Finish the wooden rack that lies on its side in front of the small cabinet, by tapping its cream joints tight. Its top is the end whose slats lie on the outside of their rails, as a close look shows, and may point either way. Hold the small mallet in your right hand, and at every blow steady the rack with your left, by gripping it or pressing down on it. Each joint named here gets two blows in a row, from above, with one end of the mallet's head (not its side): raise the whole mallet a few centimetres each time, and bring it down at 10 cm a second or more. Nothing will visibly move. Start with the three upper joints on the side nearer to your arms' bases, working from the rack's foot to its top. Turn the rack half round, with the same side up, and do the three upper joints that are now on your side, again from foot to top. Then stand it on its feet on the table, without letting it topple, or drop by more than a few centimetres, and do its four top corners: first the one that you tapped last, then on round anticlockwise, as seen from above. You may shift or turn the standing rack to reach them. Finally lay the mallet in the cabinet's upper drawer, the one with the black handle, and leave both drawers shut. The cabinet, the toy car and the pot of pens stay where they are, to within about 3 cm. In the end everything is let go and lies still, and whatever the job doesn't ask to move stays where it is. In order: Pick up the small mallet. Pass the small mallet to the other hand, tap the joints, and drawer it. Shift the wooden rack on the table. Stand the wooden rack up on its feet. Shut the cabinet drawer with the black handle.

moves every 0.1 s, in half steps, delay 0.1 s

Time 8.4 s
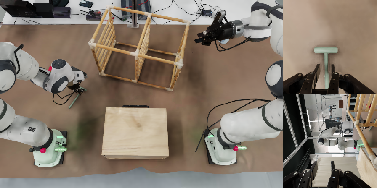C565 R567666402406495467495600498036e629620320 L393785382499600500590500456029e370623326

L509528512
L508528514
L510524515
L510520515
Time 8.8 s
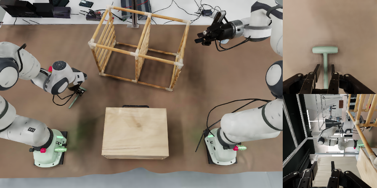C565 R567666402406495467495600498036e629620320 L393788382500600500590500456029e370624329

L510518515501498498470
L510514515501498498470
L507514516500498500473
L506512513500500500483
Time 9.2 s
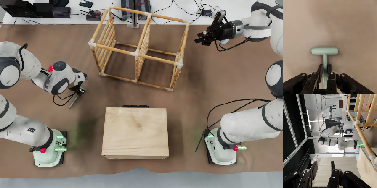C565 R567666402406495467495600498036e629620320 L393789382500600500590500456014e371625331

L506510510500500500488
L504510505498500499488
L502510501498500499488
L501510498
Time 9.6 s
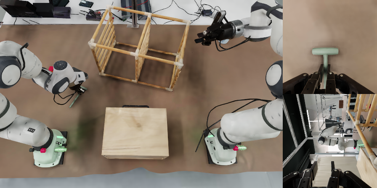C565 R567666402406495467495600498036e629620320 L394789384500600501590500456012e371625332

L501510498
L501510498
L501510498
L501510498
L501510498
R472500497 L501480498
R443500494 L501450498
R429502495 L502422501
R422504498 L494394503
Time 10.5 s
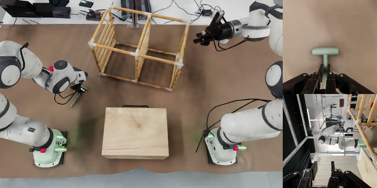C565 R564665401407494465495600499036e628620320 L395788385501600501590500457012e371625330

R425508502498506499500 L488378505
R449508504497508498500 L485398498
R453508505497510498500 L489400496
R452508506498510496500 L491400492
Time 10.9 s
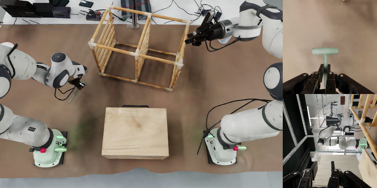C565 R554665400407494463494600499036e626620320 L396775388500600501591500458012e369621318

R443506506498510496500 L494394494
R451506504498508496500 L498414492
R450506503498508496500 L502410492498504496490
R446506505498508496500 L507406492497502494490
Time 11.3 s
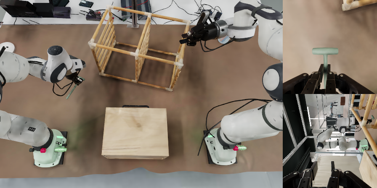C565 R547666400407494463494600499036e625620320 L396764391500600502591501458012e367619307

R440508507498508496500 L510396494496502491490
R452508506498508496500 L508416491496502491490
R449510507498508496500 L512412491495500481490
R443510510498508496500 L515408490494496471490
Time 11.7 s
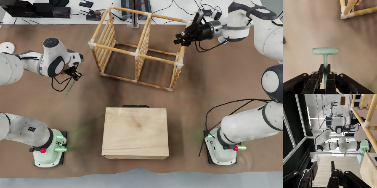C565 R540666399407494463494600499036e624620320 L397752393502600502591499460012e365618299

R442510512497508498500 L517406491494494466490
R431510510497508498500 L519398495495492462490
R425512513495508497500 L525394496495492457490
R434512514496506495500 L526406492495496462490
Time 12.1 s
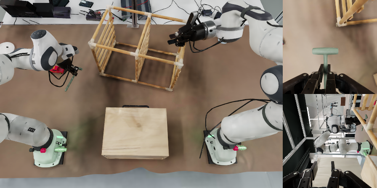C565 R532666399407494464494600499036e623620320 L398741396516599501593485466012e362618293

R430512517498506496500 L532404493497494459490
R425512521498506496500 L535400495497494454490
R436510522498506496500 L535414493498496460490
R429510521498506496500 L535410495499494458490
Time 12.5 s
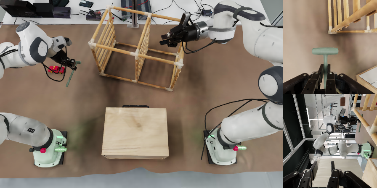C565 R522667399407494464494600499036e621621321 L401729398533594502591468474012e359619288

R422510521497506498500 L540404496500492453490
R437510521497506498500 L537418492498496460490
R428510520497506498500 L538410495500496456490
R422512521498506496500 L542402499501494452490
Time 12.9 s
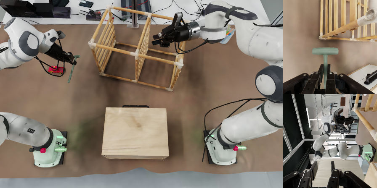C565 R513667399407494464494600499036e619621324 L404719401549587505586453481012e356620286

R437510521498506496500 L538418495501498459490
R428510520498504496500 L540412498502496457490
R421510520498506496500 L546406501502492453490
R411510521497506498500 L551394504503490444490
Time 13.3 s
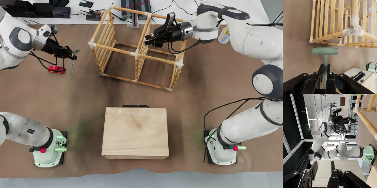C565 R503668399407494464494600499036e616622327 L408710403563577508577438488012e354620285

R401510518497506498500 L553388506504488442490
R399512517497506498500 L553388506505488440490
R398512519497506498500 L553386506505488440490
R398510519497506498500 L554388507505488440490
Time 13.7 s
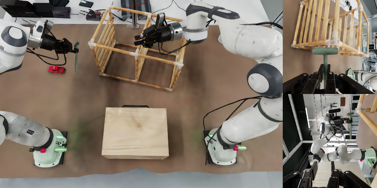C565 R490669398407494465494600499036e613624331 L414698407579559515560420496012e352620284

R399510517497506498500 L554392507508486440490
R399508514498506496500 L554396507508486440490
R399508514498506496500 L554400504508484440490
R400506513497506498500 L554404504507484441490
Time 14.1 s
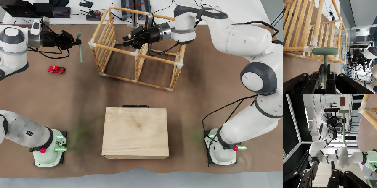C565 R476669397407495465494600499036e608627335 L421686412590536523536407503012e350621285

R399506510497506498500 L555408505509482442490
R406506509497506498500 L557418506510486455490
R415506510497506498500 L554430507511490469490
R430504512497506498500 L548442510511494481490
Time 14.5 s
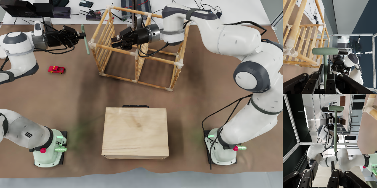C565 R463670395407495464495600500036e603630339 L429676414594513530512401506012e349621286

R449504516497506498500 L536454510510494487490
R458504517497506498500 L523464509511496493490
R463504515497508498500 L512470507512496495490
R464504514497508498500 L506474506512496495490
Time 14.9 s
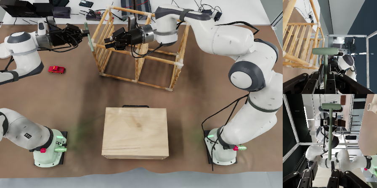C565 R456669394407495464494600500036e600632341 L434672415595508531507400507012e349620287

R465504512497508498500 L504474505512496495490
R468504511497506498500 L505474503512496495490
R470504512497506498500 L505474503512496495490
R471504513497506498500 L504478500509496496490
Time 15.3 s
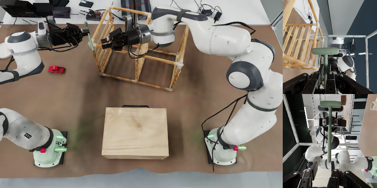C565 R452669393407494464494600500036e598634342 L434671416594507532506400505012e349620287

R473506514498508496500 L503486499507498500490
R479506516496508495500 L499490497
R484506516496508495500 L496494495
R488504516497506498500 L495496497
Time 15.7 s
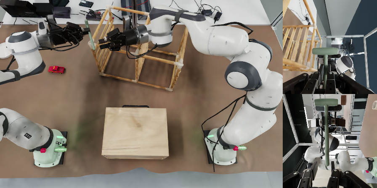C565 R450669393407494464494600499036e597634343 L435670416594505533505400502012e349620287

R490506517497506498500 L495498497
R490506517497506498500 L497502498
R491506515497506498500 L498504496
R493504512497506498500 L498504496
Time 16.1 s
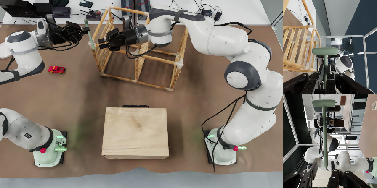C565 R449669394407494465494600499036e597635343 L435669416594505533505400501012e349620286

R495502509 L499504495
R497500505 L500504496
R501500503 L500502496
hold
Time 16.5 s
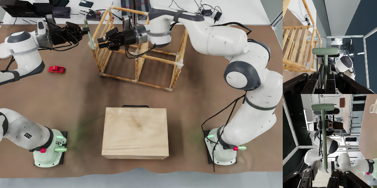C565 R448670395406495467495600498036e596635343 L435669416594505534505400501012e349620286

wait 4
R483500497
R464500495
R450500494
R445500491
R453500493
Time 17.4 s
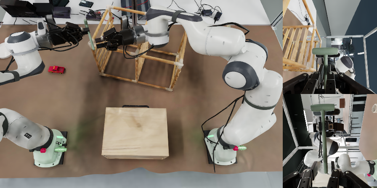C565 R445670394406495467495600498036e595636344 L435669416594505533505400501012e349621286

R462500494
R475500499
R486502501
R492502502503498499465
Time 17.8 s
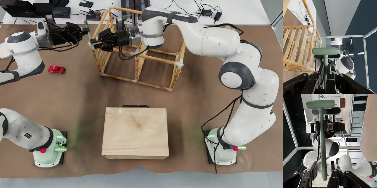C565 R440670393406494467495600497036e592638345 L435669416594505533505400501012e349621286

R495502501503498499465
R496502500503498499469
R495504497502498497479
R496504495502498497488
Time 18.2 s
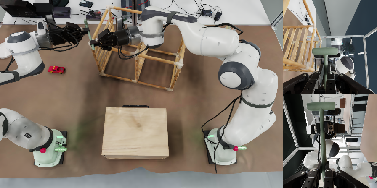C565 R439669394406494467494600497012e592639346 L435669416594505534505400501012e349621286

R498504496502498497489
R499504495502498497489
R499504495
R499504495
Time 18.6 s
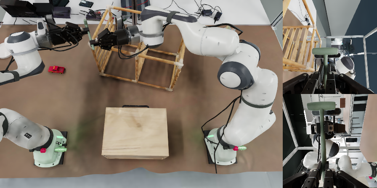C565 R439669394406494467495600498012e592639346 L435669416594505534505400501012e349621286

R499504495
R499502495
R499502495
R499502495
R499502495 L503498499500500500531
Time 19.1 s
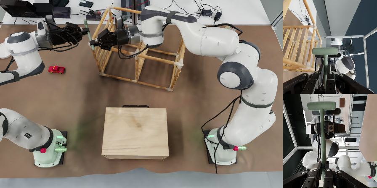C565 R439670394406495467496600498012e592639346 L435669416594505534505400502012e349621285

R499502495 L502498501500500500531
R499500497 L502498501500500500531
R504498505 L499498502500500500522
R508496514 L496498502498500499512
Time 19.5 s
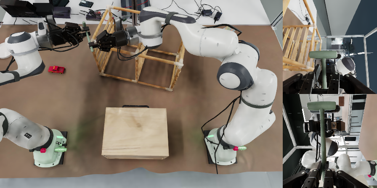C565 R438670391406496466496600498012e591639345 L435669415594506533505400501035e349621285

R510496515 L496498502
R509496512 L496498502
R507494509 L496498502
R505494503 L496500502
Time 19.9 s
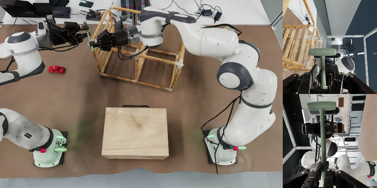C565 R439671393406496467497600498012e591639345 L435669415594505533505400502043e349621285

R503494499
R500494496
R501494494
R500496496
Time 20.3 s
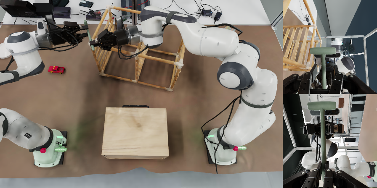C565 R439670394406496467497600498012e591639345 L435669416594506533505400502043e349621285

R502496497 L475496492
L448494486
L422490486
L407488489
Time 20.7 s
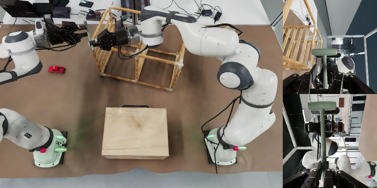C565 R439670394406496467496600498012e591639345 L431669416594506533506400502043e348621285

L413492502501502505500
L424496518500504512500
L451500532500508528500
L472502544498512538500
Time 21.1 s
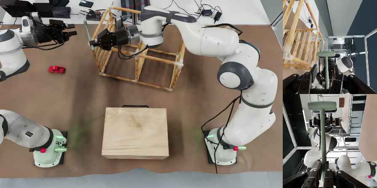C565 R439670394406496467496600498012e591639346 L417668416594510532510401502043e347622282

R499506497502500497490 L491506555498514547500
R498512496503498490490 L500510563497516549500
R494516494504496486490 L509516571497516552500
R492520493505494480490 L515520574496516554500
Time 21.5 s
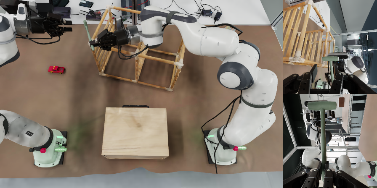C565 R439670393406496466497600498012e591639346 L414668421591531526532405501043e349620287

R489520496504494477490 L518524576496518554500
R485520498504496474490 L521524578494518553500
R481522500504498474490 L525524580494518553500
R480526502504498474490 L527526581494518553500
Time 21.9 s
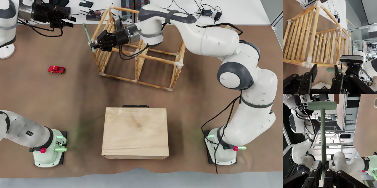C565 R439672391408504462505600500012e591639345 L415670429581556518557418498043e355619298

R477528503505498475490 L531526581496518551500
R475528506506500474490 L534526580496518551500
R474530508506500474490 L538528581496518551500
R473530510505500475490 L543530581496518551500
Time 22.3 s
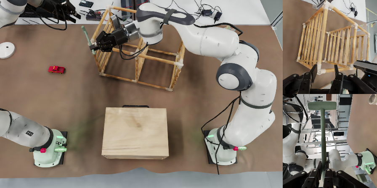C565 R439674390410514459515599503012e590639345 L417674439563576511577437494043e362619311

R474524513504502481490 L548532580496518551500
R475520515503504488490 L554536578496518551500
R476518516503504490490 L557540576496518551500
R479518516502504492490 L560542575496518551500
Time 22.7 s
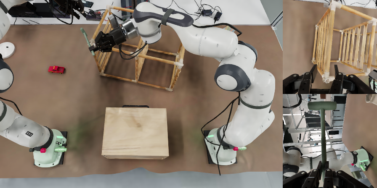C565 R438675389412520457521598504012e589640344 L421678448541591506591460488043e369623326

R479516516502504492490 L564548573496518551500
R480516514501504494490 L567554572496520551500
R481512512501504494490 L567558563495518544500
R486508508 L565560555496514535500
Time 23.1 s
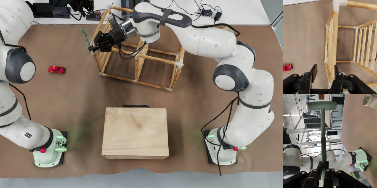C565 R437677390412523458523597505012e588641345 L427684456515599502597486481043e380632341

R492504505 L557556545496512526500
L542540532497508517500
R503500502 L536532521498508508500
R504500500 L532528512499506502500
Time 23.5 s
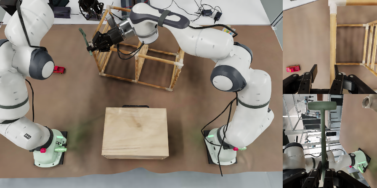C565 R435678391412524459524597505012e586642345 L433691461501600501597499478043e388643352

R504500500 L529526506
R504500498 L530528501
R504500498 L531528499
R504500498 L532530500
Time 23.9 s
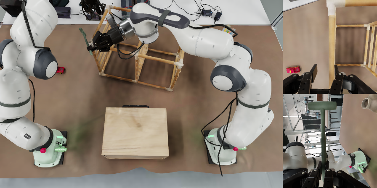C565 R435678391412524460524597505012e586642345 L434693463499600500597501477043e390646354

R504500498 L533532503
R504500498 L533532503
R504500498 L530528504
R504500498 L527522505
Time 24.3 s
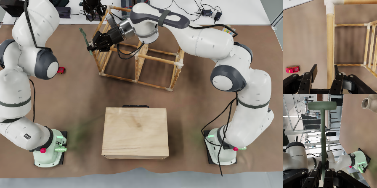C565 R435678391412524460524597505012e586642345 L435695462499600500597501477043e390646354

R504500498 L526518504
R504500498 L526516504
R504500498 L526516504
R504500498 L526516504
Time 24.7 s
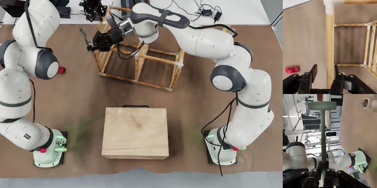C565 R435678391412524460524597505012e586642345 L436696462499600500597501477043e391647354

R504500498 L522516502
R504498498 L516514500
R504498498 L507508500
R504498498
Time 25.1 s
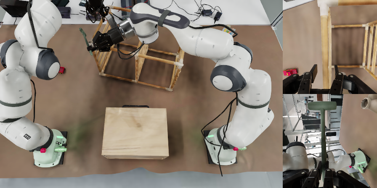C565 R435678391412524460525597505012e586642345 L439698463500600501597500476043e391647355

R504498498
R502498497 L497498498
R502498497 L497498498
L498498496
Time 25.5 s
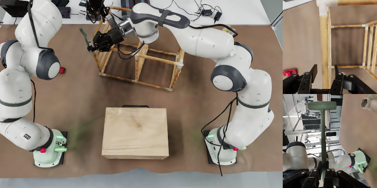C565 R436678391412524459525597504012e586642345 L439698463500600501597500476043e391648355

L498498496
L498496496
L499496497
L499496497
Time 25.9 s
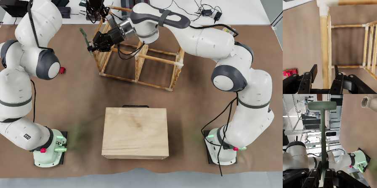C565 R436678391412524459525597504012e587642345 L439698463500600501597500476043e391647355

L500498496
L502498497
hold
hold
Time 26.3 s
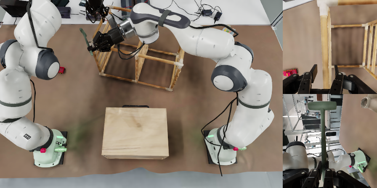C565 R436678391412524459525597504012e587642345 L438698463500600500597500475043e391647354

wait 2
R498498503 L498520499
R497496505 L497534498
R497494505 L494538499
R494494506 L495538497499498502500
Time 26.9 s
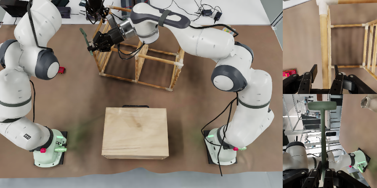C565 R436678391412524459525597504012e587642345 L438701463501600500597499475043e391647354

R494492506 L495530497
R494492506 L497524498
R493492508 L498520499
R493492508 L498514499
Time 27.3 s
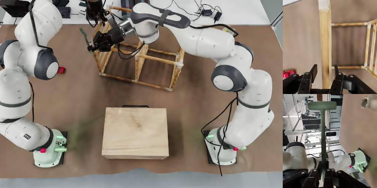C565 R436678391412524460525597504012e587642345 L438706463500600499597499476043e391646354

R493492508 L499514497
R492492509 L500514500
R490492508 L500516500
R490494508 L500510500
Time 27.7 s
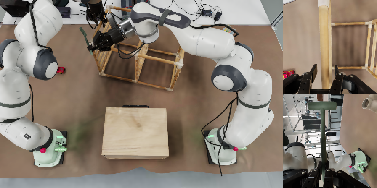C565 R436677391412524460524597505012e587642345 L437709463501600499597499476043e390645353

R490496508 L500506500
R490498508
R491498507 L502498501503500502460
R491500507 L501496503503500502460
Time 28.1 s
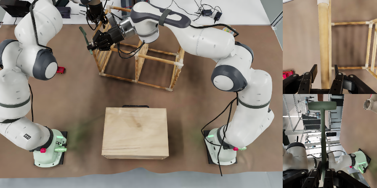C565 R436676392412524460524597505012e587642345 L437710462501600498597499476041e390645353

R491502507 L501496503503500502460
R494502503 L499498502503500502470
R495502501 L499500502502500504479
R496502500 L499500502502500504481
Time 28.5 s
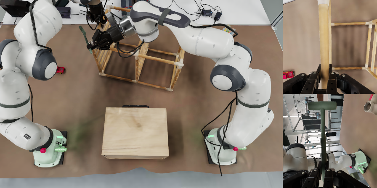C565 R435676393412524460524597505012e586643346 L437710462501600499597499476019e390644352

R497500498 L499500502502500504481
R498498496 L499500502501500503481
hold
hold
